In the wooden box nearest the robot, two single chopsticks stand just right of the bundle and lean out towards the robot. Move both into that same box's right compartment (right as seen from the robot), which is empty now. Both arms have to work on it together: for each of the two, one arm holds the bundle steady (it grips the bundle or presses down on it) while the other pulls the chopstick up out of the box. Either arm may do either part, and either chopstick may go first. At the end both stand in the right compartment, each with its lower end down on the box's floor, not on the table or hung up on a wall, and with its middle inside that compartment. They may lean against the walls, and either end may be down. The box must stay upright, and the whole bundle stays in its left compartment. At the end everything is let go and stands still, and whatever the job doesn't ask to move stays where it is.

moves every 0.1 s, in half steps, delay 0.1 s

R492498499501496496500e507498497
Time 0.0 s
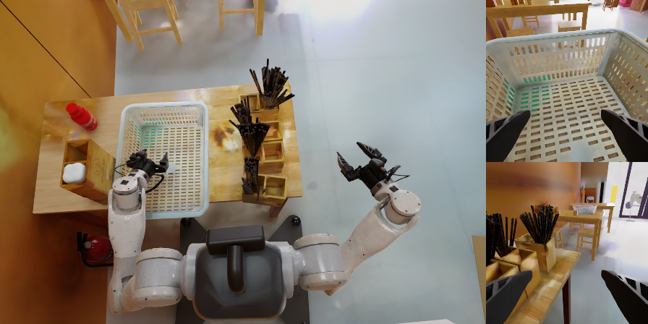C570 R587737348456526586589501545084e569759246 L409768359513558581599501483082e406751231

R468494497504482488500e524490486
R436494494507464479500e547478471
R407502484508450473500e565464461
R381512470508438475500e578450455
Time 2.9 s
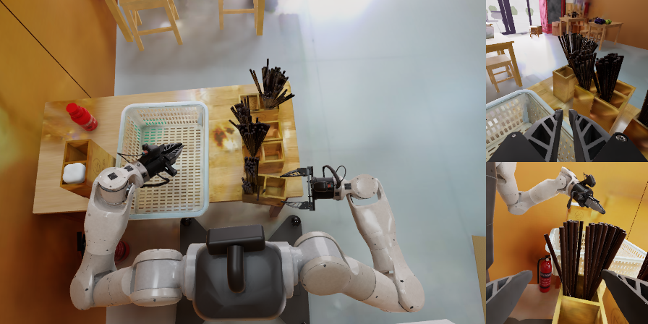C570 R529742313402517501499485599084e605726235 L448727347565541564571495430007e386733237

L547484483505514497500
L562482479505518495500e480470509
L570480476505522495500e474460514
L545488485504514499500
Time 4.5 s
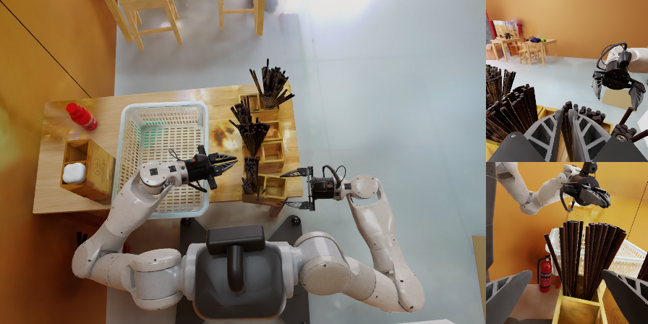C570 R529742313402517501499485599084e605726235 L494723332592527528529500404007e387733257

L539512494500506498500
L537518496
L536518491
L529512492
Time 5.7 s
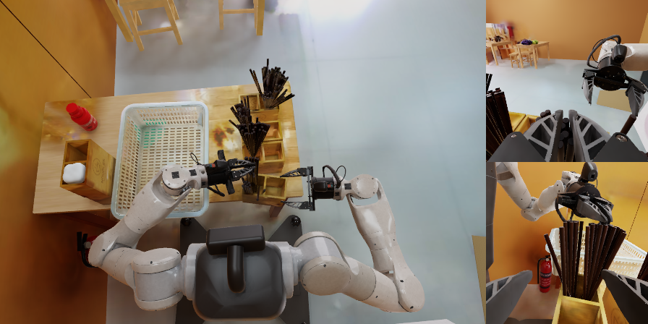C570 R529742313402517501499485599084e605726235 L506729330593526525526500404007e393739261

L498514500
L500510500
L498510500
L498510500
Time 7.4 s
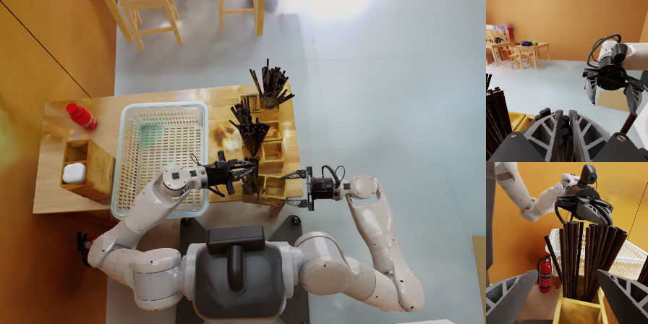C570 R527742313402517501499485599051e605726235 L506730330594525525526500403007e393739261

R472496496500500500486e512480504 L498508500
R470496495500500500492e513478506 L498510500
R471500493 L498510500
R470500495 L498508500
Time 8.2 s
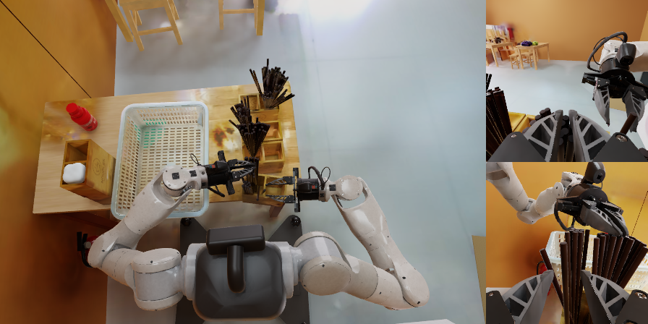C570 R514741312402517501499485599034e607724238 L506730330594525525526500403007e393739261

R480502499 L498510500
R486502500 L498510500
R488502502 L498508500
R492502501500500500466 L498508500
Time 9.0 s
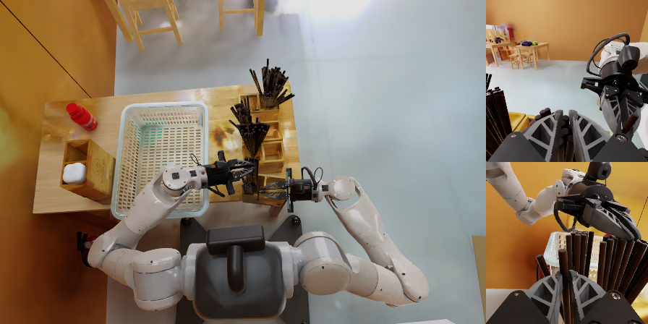C570 R511741311401517501499486599008e607724240 L506730330594525525526500403007e393739261

R502500502500500500494 L498510500
R502488502 L498510500
R502476500 L498508500
R500472498498500500494 L498508500
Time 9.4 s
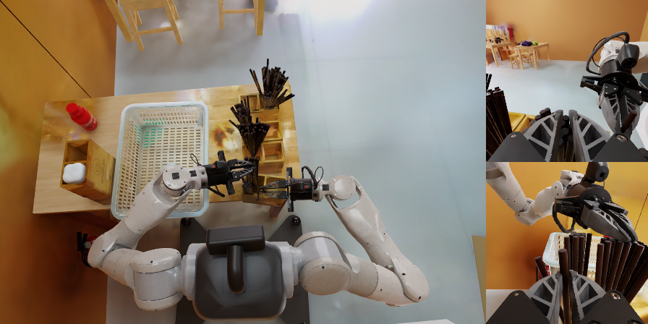C570 R511739312401517501499486599008e608724240 L506730330594525525526500403007e393739261

R500472500 L498510500
R500470500496500499494 L498510500
R500470500 L498510500
R498470498 L498510500
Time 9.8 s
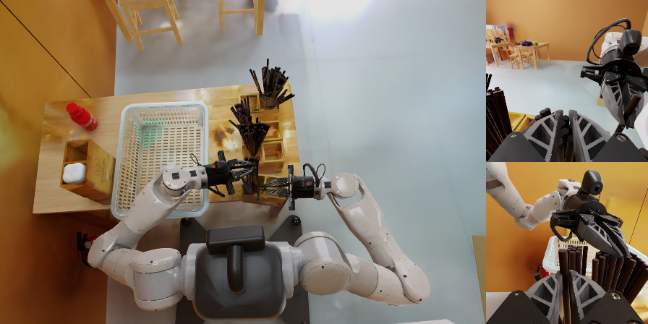C570 R511733312402517502500489599008e608723240 L506730330594525525526500403007e393739261

R498470498498498500494 L498508500
R500470502 L498508500
R501470504498500500494 L498510500
R499470504 L498510500
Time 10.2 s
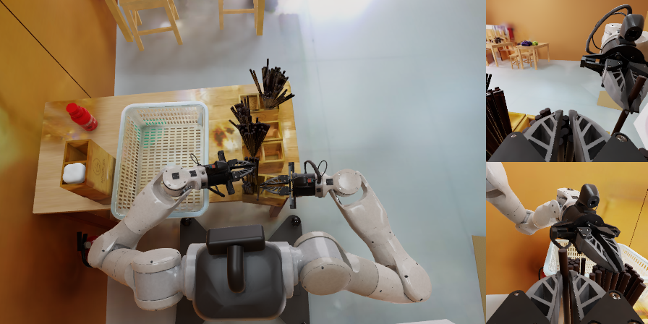C570 R511727313402517501500491600008e609722241 L506730330594525525526500403007e393739261

R499470504498498500494 L498510500
R499470504 L498510500
R501470506498500498494 L498508500
R501470504 L498508500
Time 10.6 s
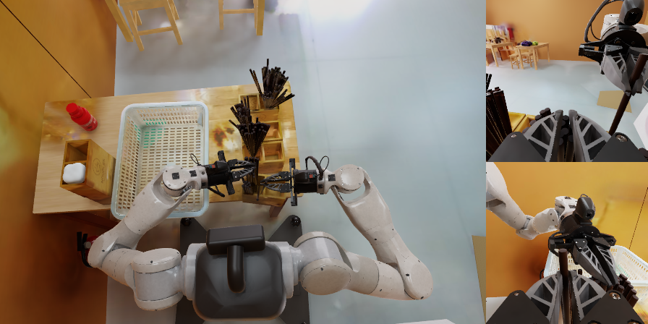C570 R512722313402518500499493600008e610721244 L506730330594525525526500403007e393739261

R499470504498500500494 L498510500
R499470506 L498510500
R501470508 L498510500
R501470508498500500494 L498508500
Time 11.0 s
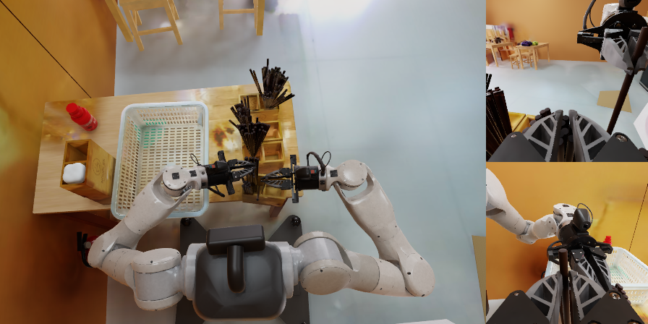C570 R511715314402518500499495600008e611719247 L506730330594525525526500403007e393739261

R500472510 L498508500
R500472510 L498510500
R503470509498500500494 L498510500
R503470509 L498510500
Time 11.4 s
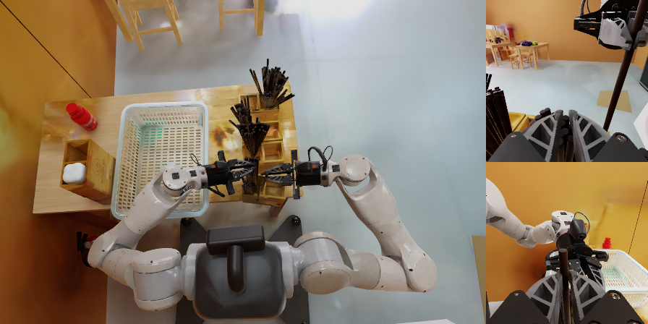C570 R512710316402518499499497600008e612717250 L506730330594525525526500403007e393739261

R500472510498500500494 L498510500
R500472510 L498508500
R500472510498500500494 L498508500
R500470510 L498510500
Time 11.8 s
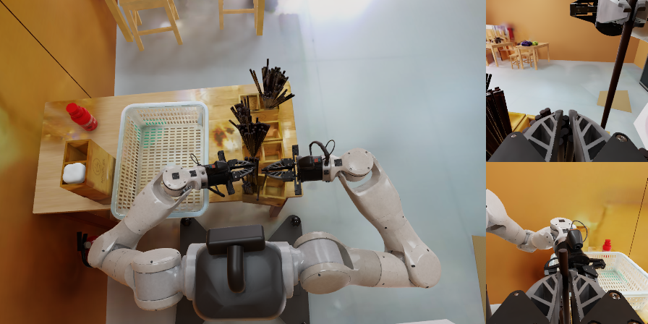C570 R512704317402517499498499600008e613714253 L506730330594525525526500403007e393739261

R502470510498500498494 L498510500
R503476509 L498510500
R501488504 L498510500
L498508500
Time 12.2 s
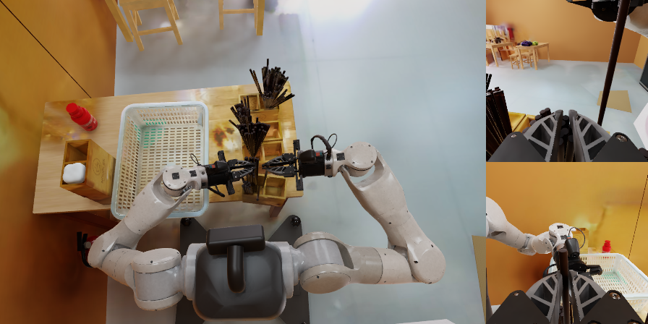C570 R512700319402518498498499600008e614711256 L506730330594525525526500403007e393739261

L498508500
L498510500
L498510500
L498510500
L498508500
L498508500
L498510500
L498510500
L498508500
L498508500
L498510500
R509498509498502502494 L498510500
R518498517496504501494 L498510500
R523498520496504499494 L498508500
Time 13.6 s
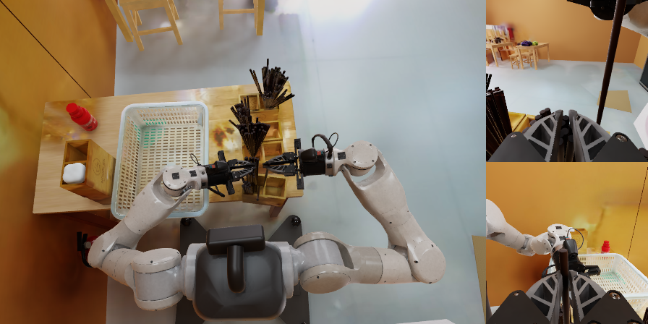C570 R513699320402518500500501600007e614710256 L506730330594525525526500403007e393739261

R521496519496504499494 L498508500
R521502519496504499494 L498510500
R521508519496504499494 L498510500
R521512519496506499494 L498508500
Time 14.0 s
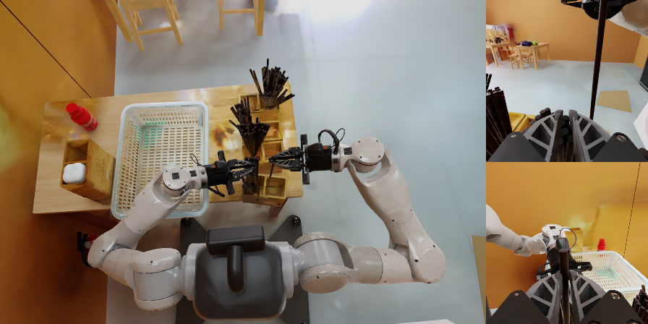C570 R518699324402518502503503600007e614710256 L506730330594525525526500403007e393739261

R520514517496504501494 L498508500
R516520515496504501494 L498510500
R512528512496504499494 L498510500
R509528509496504499494 L498510500
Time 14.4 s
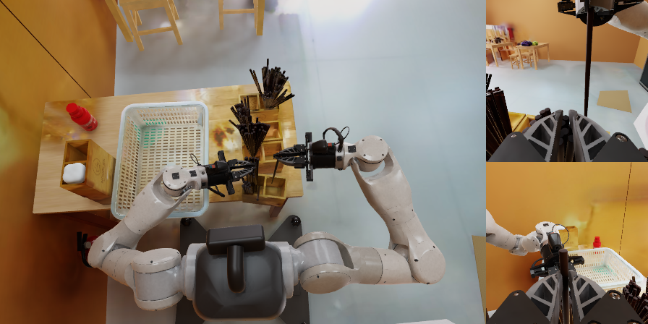C570 R521703328402518505506505600007e614711255 L506730330594525525526500403007e393739261

R509528509494504501494 L498508500
R507530509494504501494 L498508500
R505532509496506499494 L498510502
R505532509496506499494 L498510502
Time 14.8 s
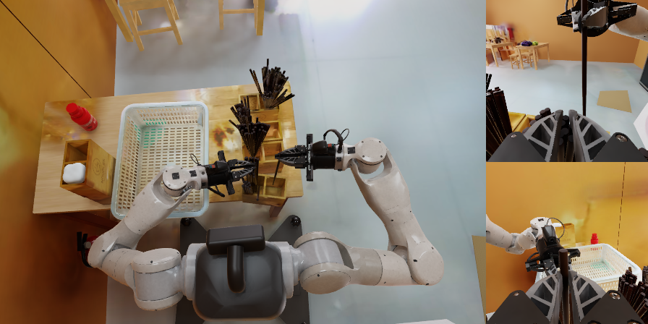C570 R522708329402519508509508599007e613712254 L506730330594525525526500403007e393739261

R503530507494504501494 L498510500
R503532507494504501494 L498510502
R503534507496504499494 L498508502
R501534506496504499494 L498508502
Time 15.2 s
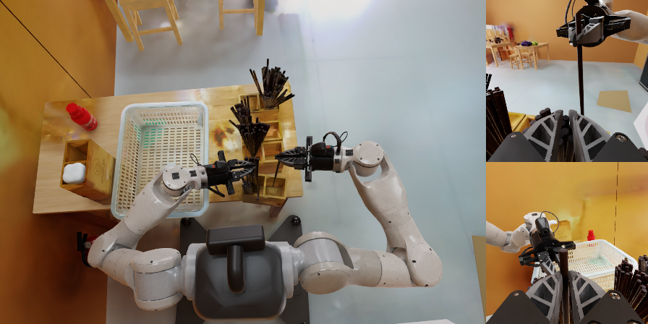C570 R523714331402519510512511599007e613714252 L506730330594525525526500403007e393739261

R501532506494504501494 L498510500
R503532505494504501494 L498510500
R503532505496506499494 L498508502
R501532506496506499494 L498510502
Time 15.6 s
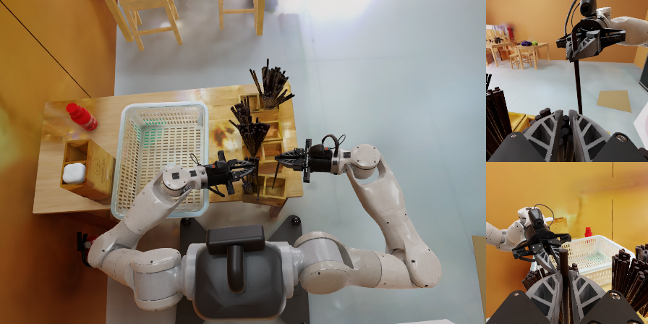C570 R523720332403519513516514598007e613715251 L506730330594525525526500403007e393739261

R499532504494504499494 L498510500
R499534504494504499494 L498508500
R501534504496504499494 L498510502
R501532504496504499494 L498510502
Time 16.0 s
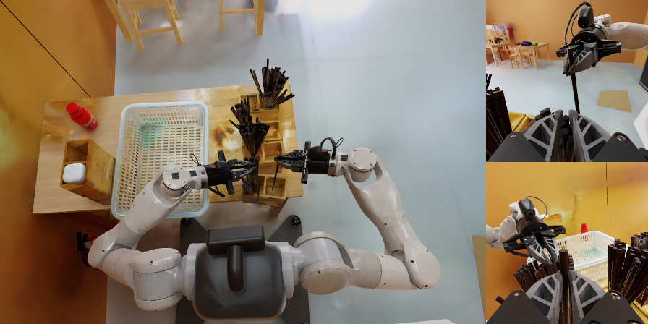C570 R523726333403520515519516597007e612715250 L506730330594525525526500403007e393739261

R501532504494504499494 L498508500
R502522502 L498508500
R502520502498502500494 L498510502
R500522502498504500494 L498510502
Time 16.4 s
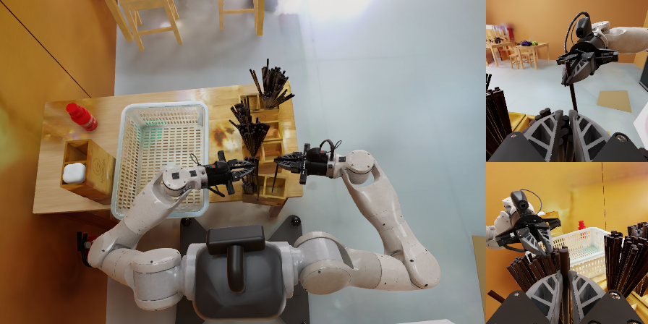C570 R523730334404520517521518596007e612716250 L506730330594525525526500403007e393739261

R500526502 L498508500
R500522500496502501494 L498510500
R502522502 L498510502
R502518502496502499494 L498508502
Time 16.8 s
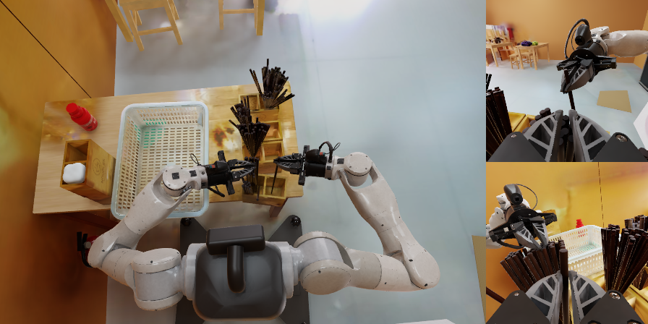C570 R523734335404520519523520595007e612716249 L506730330594525525526500403007e393739261

R500514502 L498508500
R500512500 L498510500
R500514500498502500494 L498510502
R502514502 L498510502
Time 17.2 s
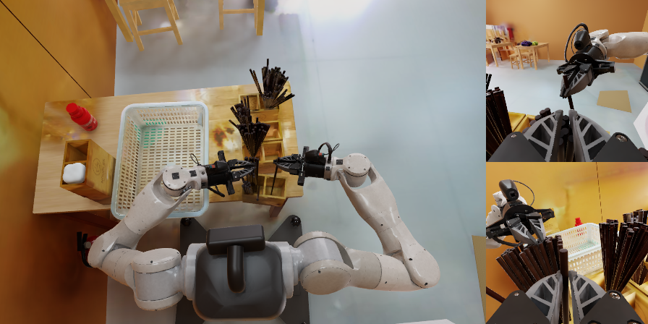C570 R523736335404521519524521595007e612716250 L506730330594525525526500403007e393739261

R500514500 L498510500
R500512500 L498508500
R500512502498502498494 L498508502
R502512502 L498510502
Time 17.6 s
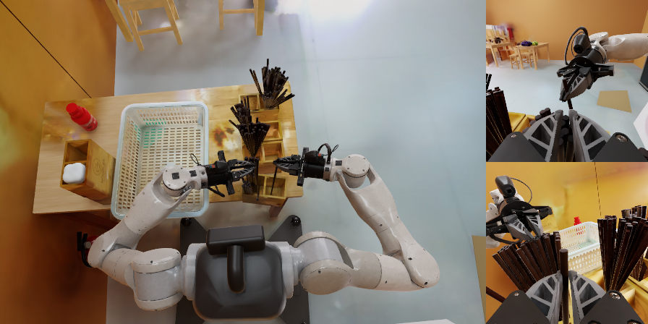C570 R523738336404521520525522594007e612716249 L506730330594525525526500403007e393739261

R500512500 L498510500
R500512500498502500494 L498508500
R500508500 L498510502
R500510498 L498510502
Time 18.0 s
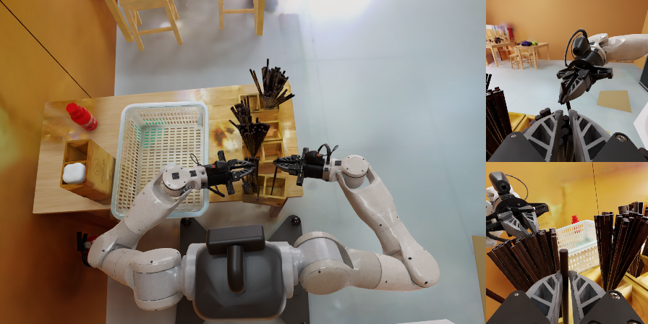C570 R523739336405522521526523594007e612716249 L506730330594525525526500403007e393739261

R500512498 L498508500
R500512498 L498510500
R500510500 L498510502
R500508500 L498508502
